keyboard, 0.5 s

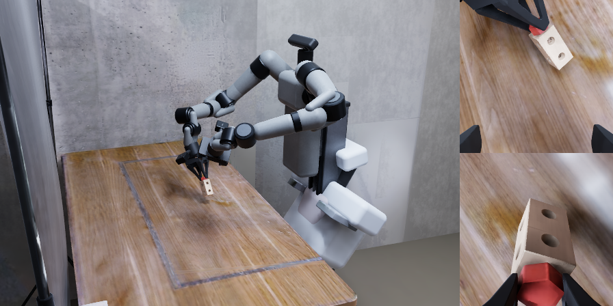R -103 741 1761, 36 86 -37, -81 49 34, 24. L -65 613 1609, -20 70 68, 95 30 -3, 61. Camera 836, 0 34 94, 100 0 0

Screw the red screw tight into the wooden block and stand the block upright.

R> a12 f9 w21 i13 q13 j9 x24 L> a1
